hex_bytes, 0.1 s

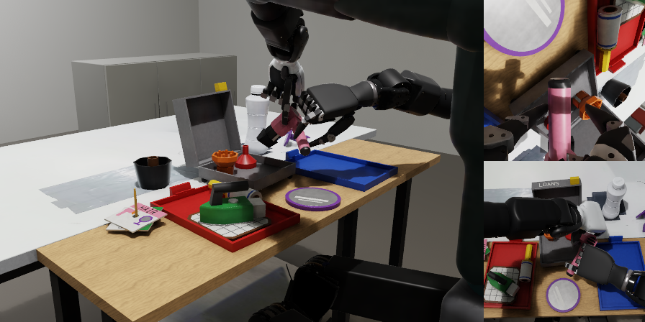R 126 243 927, -66 75 0, -67 -59 -44, 37, tips 21 68 204, 17 123 203, 3 69 135, -20 76 137, -43 84 138. L 101 215 1010, -4 100 -8, 30 9 95, 41, tips 6 82 186, 9 144 182, 20 97 133, 42 104 129, 65 111 125. Camera 349, 0 29 96, 100 0 0

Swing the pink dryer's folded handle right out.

80E8077FC8008008008B68017F48018008008008008008008008008008008008008057FA800800800800FFF800800800800800800800800800800800800800800800
